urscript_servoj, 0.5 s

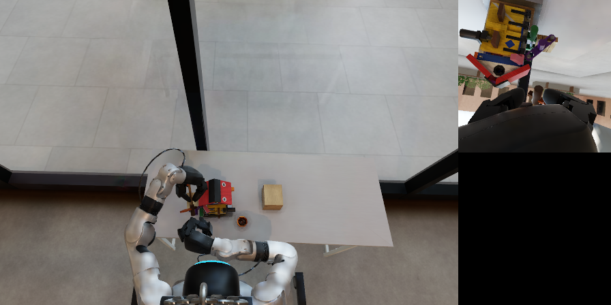R joints -45 -32 64 -36 -109 -11 22, 241 69 198, 88 10 -46, -19 97 -15, 25, tips -20 71 129, -21 102 123, -51 43 53. L joints -74 39 -45 32 1 -9 -69, 306 84 219, -67 2 -74, 40 -83 -39, 6, tips 18 76 122, 13 84 121, 47 33 51. Camera 31 -30 1110, 45 -1 -89, 0 -100 2
servoj([-0.7868, -0.5556, 1.1175, -0.6283, -1.9073, -0.2005, 0.3848]) # right
rq_move(190) # right
set_thumb([-0.020, 0.071, 0.129]) # right
set_index([-0.021, 0.102, 0.123]) # right
set_middle([-0.051, 0.043, 0.053]) # right
servoj([-1.2848, 0.6804, -0.7780, 0.5651, 0.0217, -0.1643, -1.1987]) # left
rq_move(240) # left
set_thumb([0.018, 0.076, 0.122]) # left
set_index([0.013, 0.084, 0.121]) # left
set_middle([0.047, 0.033, 0.051]) # left

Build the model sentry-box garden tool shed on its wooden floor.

servoj([-0.8295, -0.5533, 1.1734, -0.6223, -1.9074, -0.1468, 0.4091]) # right
rq_move(175) # right
set_index([-0.021, 0.101, 0.123]) # right
servoj([-1.2782, 0.6712, -0.7812, 0.5644, 0.0269, -0.1584, -1.1872]) # left
rq_move(255) # left
